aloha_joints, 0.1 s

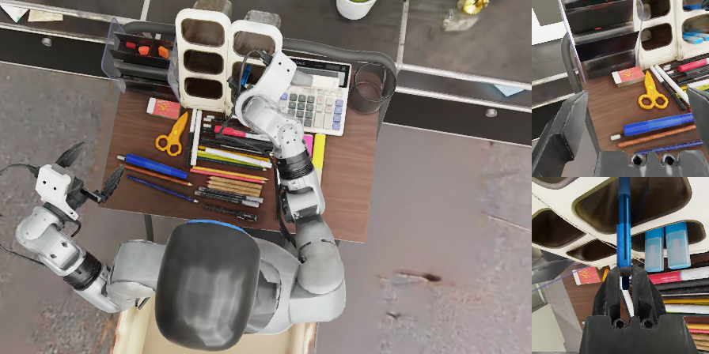R joints -53 7 8 14 104 34 -87, 348 50 135, 45 35 -82, -30 -81 -51, 10. L joints 19 23 72 -37 -16 49 -83, 174 282 170, 90 -33 -28, -34 -94 3, 84. Camera 46 -43 1014, 17 2 -99, 16 -99 1
[0.324, 0.397, 1.253, -0.651, -0.275, 0.860, -1.452, 1.00, -0.927, 0.130, 0.140, 0.237, 1.817, 0.600, -1.518, 0.12]

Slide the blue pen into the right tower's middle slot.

[0.324, 0.397, 1.253, -0.651, -0.275, 0.860, -1.452, 1.00, -0.927, 0.130, 0.140, 0.237, 1.817, 0.601, -1.518, 0.00]
